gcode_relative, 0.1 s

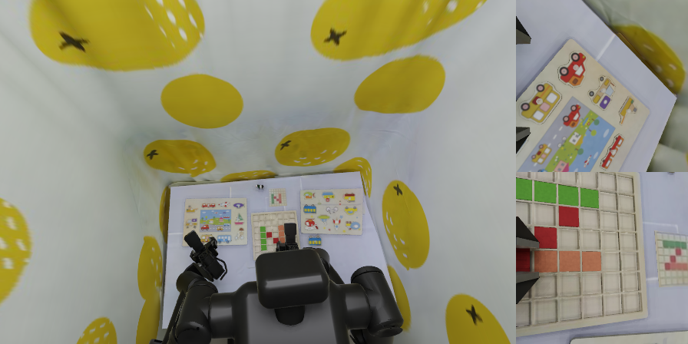R 230 -48 43, 42 8 -90, -2 -99 -10, 24. L 239 306 91, 47 33 -82, 58 -82 0, 79. Camera 51 57 1249, 41 -1 -91, -7 -100 -2

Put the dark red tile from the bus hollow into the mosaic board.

T1 G91 G1 X0.5 Y-0.7 Z1.0 A0.0 B0.0 C0.0 S18.0
T2 G91 G1 X0.0 Y0.0 Z0.0 A0.0 B0.0 C0.0 S80.1
